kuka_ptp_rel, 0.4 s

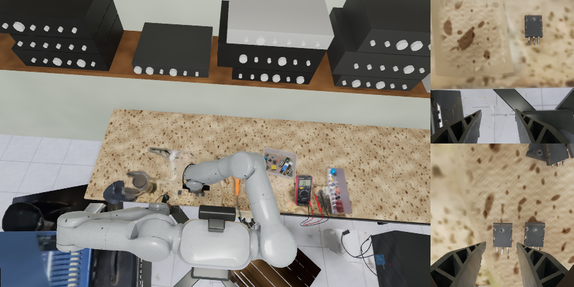R joints 8 -106 -48 -84 -162 1 -43, 292 110 35, 0 -1 -100, 0 -100 1, 27. L joints 115 -2 -53 -139 -95 7 50, 194 249 39, 34 0 -94, -1 -100 0, 28. Camera -89 15 1324, 48 1 -88, 6 -100 2

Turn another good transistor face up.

R: PTP_REL {A1 0.00, A2 0.39, A3 0.06, A4 0.01, A5 0.80, A6 -0.97, A7 0.32}
R: GRIP(27.5)
L: GRIP(28.1)
